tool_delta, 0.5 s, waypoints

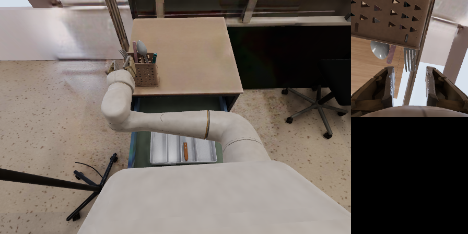R -210 486 499, -14 14 98, -96 21 -16, 49. Camera 1454, 0 89 46, 100 0 0

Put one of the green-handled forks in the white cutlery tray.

R495496558511503501499
